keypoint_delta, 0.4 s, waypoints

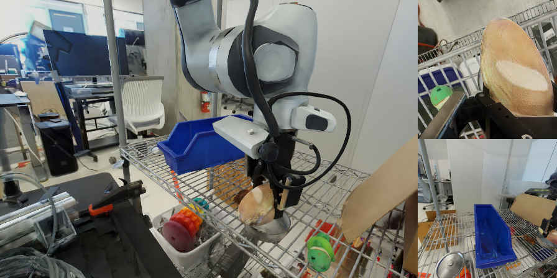R 126 272 360, 0 100 -3, -38 2 93, 64. Camera 333, 1 35 94, 100 -3 0

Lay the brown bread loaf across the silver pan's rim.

R510506503488503542517499471
